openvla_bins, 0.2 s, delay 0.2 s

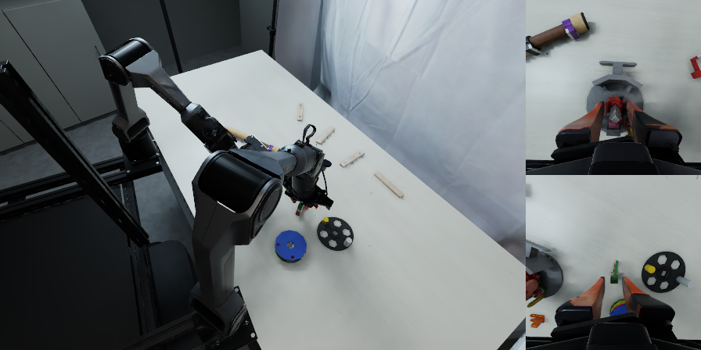R 111 74 729, 9 50 86, 82 45 -35, 25. L -40 15 800, 27 41 87, 59 65 -48, 35. Camera 688, 1 -61 -79

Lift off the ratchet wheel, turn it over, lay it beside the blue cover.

128 128 128 128 128 128 64 128 128 129 128 128 128 92
